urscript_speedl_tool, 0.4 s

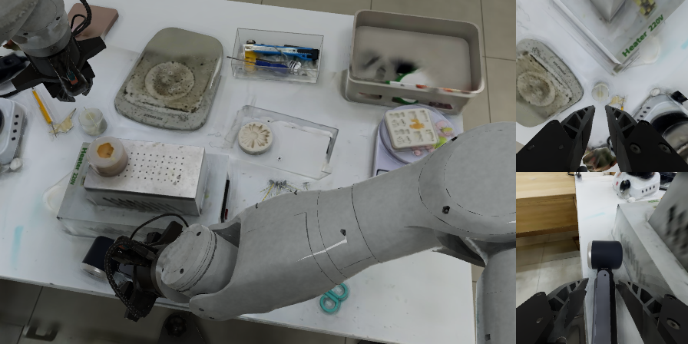R -197 727 205, -60 77 23, 37 0 93, 48. L -315 652 498, -7 99 11, -81 0 -59, 15. Camera 770, 0 89 47, 100 0 0

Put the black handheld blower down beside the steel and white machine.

speedl(in_tool([0.041, -0.001, -0.142, 0.00, 0.00, 0.00]), a=5) # right
rq_move(101) # right
speedl(in_tool([0.000, 0.000, 0.000, 0.00, 0.00, 0.00]), a=5) # left
rq_move(203) # left
